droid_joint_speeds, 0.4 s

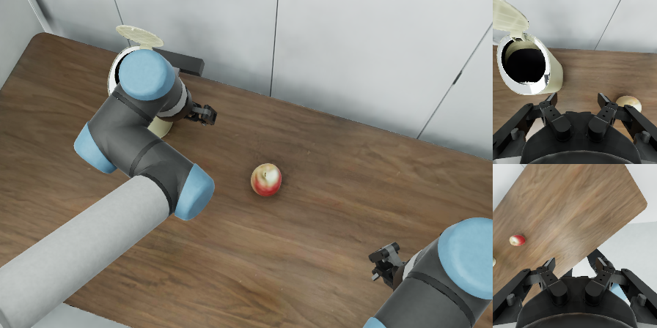R joints -205 -116 106 -79 -89 17, 324 -248 315, 0 2 -100, -67 -74 -1, 85. L joints -200 -83 108 -131 -83 -22, 591 204 156, 30 1 -95, 5 -100 0, 85. Camera 137 -81 1094, 38 13 -92, 32 -95 0

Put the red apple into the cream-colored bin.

[0.00, 0.00, 0.00, 0.00, 0.00, 0.00, 0.00, -0.42, 0.10, 0.06, -0.09, 0.10, -0.41, 0.00]
